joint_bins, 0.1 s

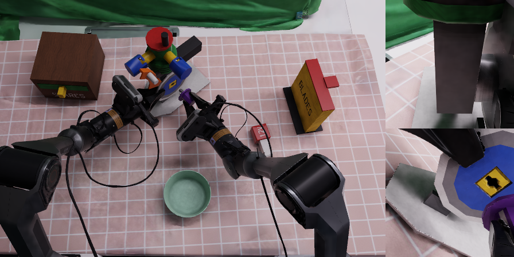R joints 35 118 -50 6 -52 -43, 421 -2 83, 83 52 -21, 53 -58 62, 24. L joints -12 114 -49 44 -55 -22, 439 81 96, 66 -72 -22, -74 -68 0, 3. Camera 10 -3 912, 37 -1 -93, 1 -100 1

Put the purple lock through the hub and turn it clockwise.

128 129 125 129 129 127 0 128 128 128 128 128 128 0
